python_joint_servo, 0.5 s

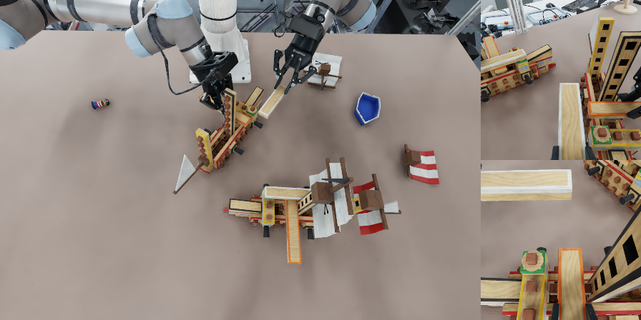R joints 16 -58 101 -63 86 26, 348 18 121, 30 41 -86, 81 -59 0, 31. L joints -10 -91 -125 -132 -64 -42, 332 186 196, 56 -41 -72, -58 -81 0, 31. Camera 803 7 704, -42 7 -91, 6 100 5
right.servo_j([0.275, -1.008, 1.771, -1.094, 1.506, 0.458])
right.gripper.move(0.031)
left.servo_j([-0.171, -1.582, -2.174, -2.301, -1.122, -0.731])
left.gripper.move(0.031)

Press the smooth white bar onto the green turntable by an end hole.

right.servo_j([0.283, -1.012, 1.764, -1.083, 1.514, 0.457])
right.gripper.move(0.000)
left.gripper.move(0.000)
